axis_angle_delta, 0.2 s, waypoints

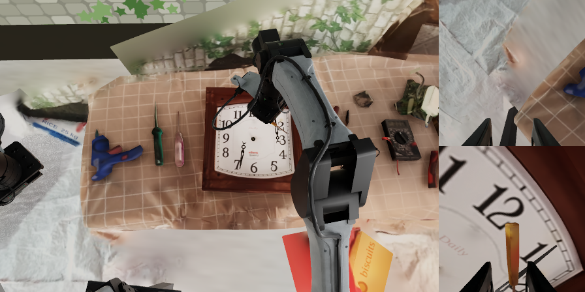R 474 -73 53, 6 -5 -100, 80 -60 8, 27. L 212 414 168, 8 26 -96, 82 -57 -9, 31. Camera 101 16 702, 39 4 -92, 10 -99 0

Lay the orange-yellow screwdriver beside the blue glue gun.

right position: 0.7 0.2 -1.4; rotation: 0.33 -0.93 -0.14 0.9; gripper: 2.7
left position: 0.0 0.0 0.0; gripper: 3.2
